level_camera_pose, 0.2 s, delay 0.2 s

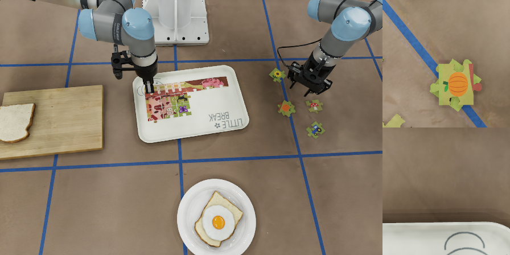R -106 811 513, -1 100 0, -18 0 98, 0. L 422 774 505, 0 100 0, -82 0 57, 53. Camera 828, 5 91 41, 100 -5 0
R474703378499600500482500598000 L605693376500600500418500557053

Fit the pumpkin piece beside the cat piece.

R474703378499600500482499598000 L602700371500600500418500557053
